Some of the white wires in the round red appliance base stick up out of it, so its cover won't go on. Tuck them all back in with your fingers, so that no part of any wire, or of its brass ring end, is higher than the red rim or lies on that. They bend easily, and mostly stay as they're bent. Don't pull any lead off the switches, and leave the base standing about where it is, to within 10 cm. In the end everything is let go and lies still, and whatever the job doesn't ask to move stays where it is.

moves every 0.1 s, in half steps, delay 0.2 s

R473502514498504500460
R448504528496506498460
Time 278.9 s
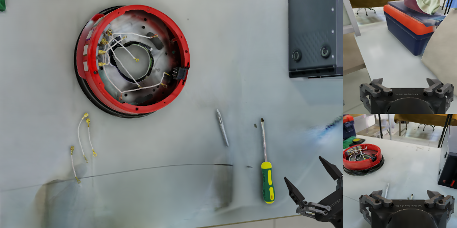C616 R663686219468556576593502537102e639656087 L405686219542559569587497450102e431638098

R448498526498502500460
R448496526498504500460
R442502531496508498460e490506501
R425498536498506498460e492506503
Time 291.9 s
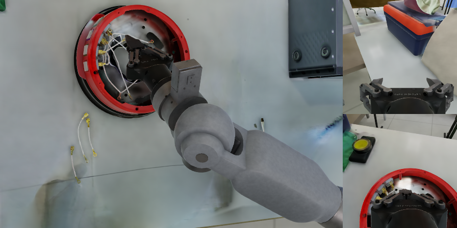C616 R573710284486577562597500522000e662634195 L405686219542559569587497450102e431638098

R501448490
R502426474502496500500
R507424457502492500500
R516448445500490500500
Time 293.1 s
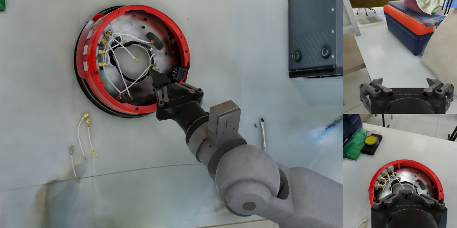C616 R580695266481578560595500531000e676621184 L405686219542559569587497450102e431638098

R501496486
R501498486500496500500e508478499
R503498486e508474499
R505496490
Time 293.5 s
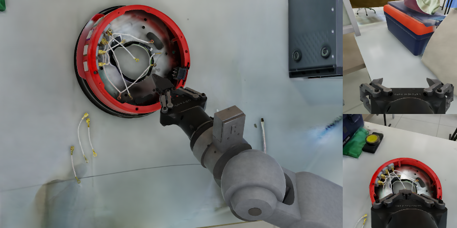C616 R581695264480578559595500532000e677619183 L405686219542559569587497450102e431638098

R499496492
R498498496
R498498498
hold
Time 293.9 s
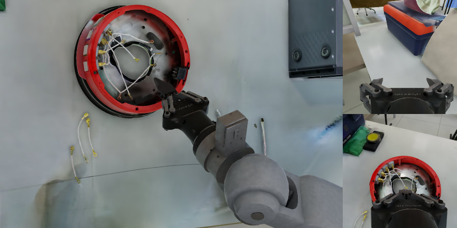C616 R582694263480578559594499533000e678616183 L405686219542559569587497450102e431638098

hold
R498498498
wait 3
R520500521496508498500
R539502543494518496500
R535498543498516498500
R525514542498512498500
R528530548496512498500
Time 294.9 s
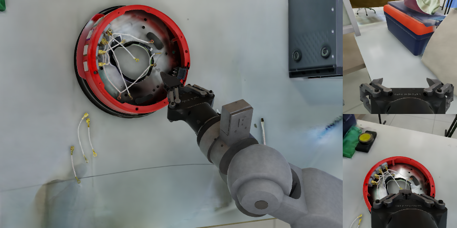C616 R587694268485580558597499525000e677617184 L405686219542559569587497450102e431638098

R517542541496510498500
R502548524
R486552507
R486550501e483514517
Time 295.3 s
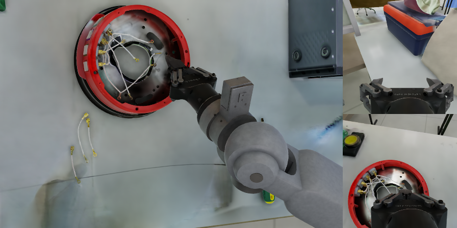C616 R589701275489581557598499520000e675618188 L405686219542559569587497450102e431638098

R482550499e483514517
R482548505
R485544507
R484540505
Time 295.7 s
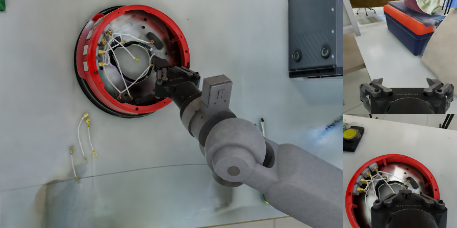C616 R585710276489581557598499520000e671622191 L405686219542559569587497450102e431638098

R482534505
R480530504
R476526500
R472520498
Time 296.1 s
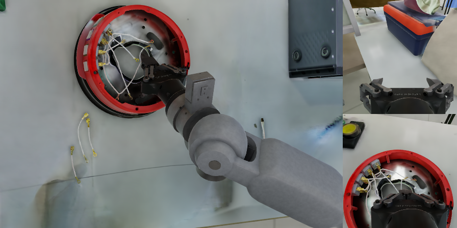C616 R582715277489581557598499520000e667625194 L405686219542559569587497450102e431638098

R474512496
R480506496
R492480495
R497454492e511496489
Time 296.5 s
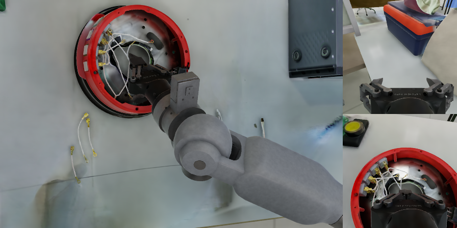C616 R577718276489581557598499520000e664627196 L405686219542559569587497450102e431638098

R501426492e521486484
R501418486
R507422465504492502500
R512428451506484502500
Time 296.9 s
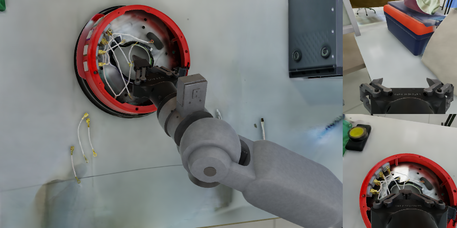C616 R577707274490582556598499519000e667625194 L405686219542559569587497450102e431638098

R512458453504488502500
R506476473504492502500
R503490482
R505494484
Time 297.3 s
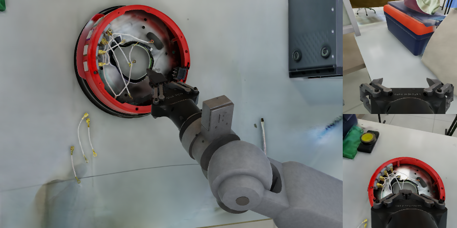C616 R579696266484579558596500527000e674620188 L405686219542559569587497450102e431638098

R503494488500498500500
R503496490500496500500e508482497
R503496490e508480497
R503494492
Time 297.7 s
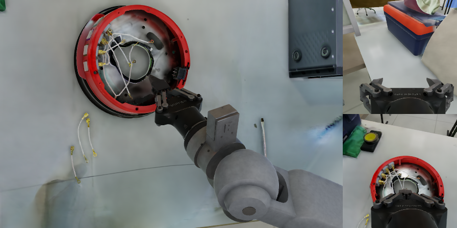C616 R580696264483580558596500529000e676619186 L405686219542559569587497450102e431638098

R503496492502498500500
R502498496
hold
hold
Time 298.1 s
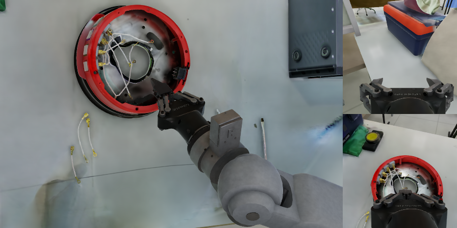C616 R580695263482579559595499530000e677616185 L405686219542559569587497450102e431638098

hold
R515486485500492500540
R532470471500486500540
R551452462500480498540
R553442456500476500540
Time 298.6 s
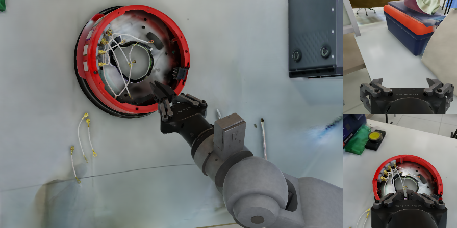C616 R583692259479579557594500535027e680613179 L405686219542559569587497450102e431638098

R559438457502478500540
R561440455502478498540
R553446460502480500536
R546452468502484500523
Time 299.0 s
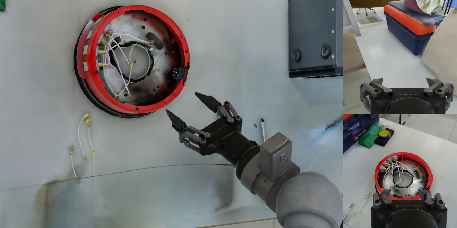C616 R592683251470579553587500550072e688604163 L405686219542559569587497450102e431638098

R529474484500492498511
R512490499
hold
hold
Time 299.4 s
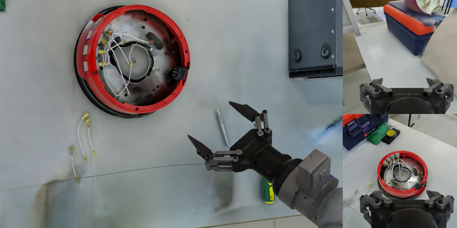C616 R599675245465579550581499558101e691597149 L405686219542559569587497450102e431638098

hold
hold
hold
hold
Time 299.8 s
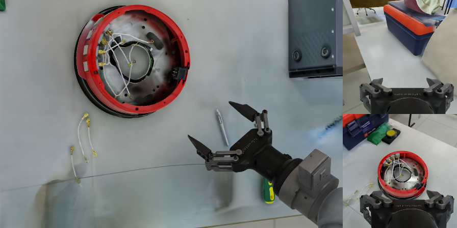C616 R599675245465579550581499558101e691597149 L405686219542559569587497450102e431638098

hold
hold
hold
hold
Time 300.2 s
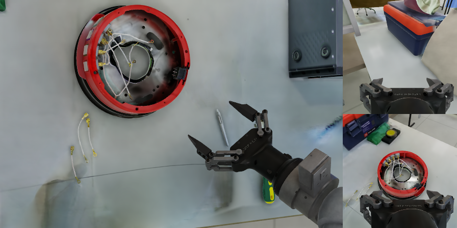C616 R599675245465579550581499558101e691597149 L405686219542559569587497450102e431638098

hold
hold
hold
hold
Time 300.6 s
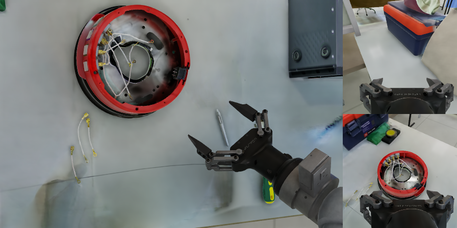C616 R599675245465579550581499558101e691597149 L405686219542559569587497450102e431638098

done
